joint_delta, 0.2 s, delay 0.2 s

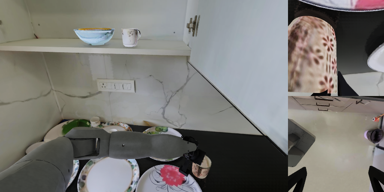R joints -16 -157 -4 139 -129 -47 13, 347 -240 487, 27 -1 -96, 62 -77 18, 89. L joints 41 53 -60 -100 -76 -30 54, 647 245 84, 57 1 -82, -6 100 -3, 9. Torso joints -240. Base. Head 45 28. Camera 94 77 715, 63 62 -46, 70 -71 0

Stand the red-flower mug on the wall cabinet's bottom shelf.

R500500500500500500500499 L503502503495514491514491 B500500500 E500500
